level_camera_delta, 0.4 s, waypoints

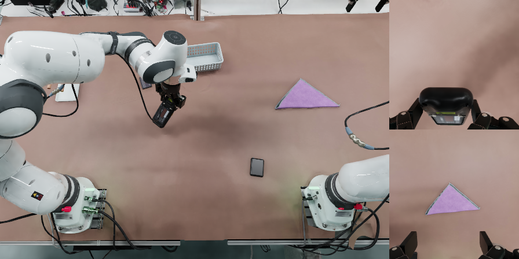R 554 583 640, 3 99 -10, 100 -3 -2, 88. L -112 900 459, -14 98 -16, 79 2 -61, 70. Camera 1036, 0 94 35, 100 0 0

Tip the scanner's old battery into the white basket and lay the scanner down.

L547461560515521484460
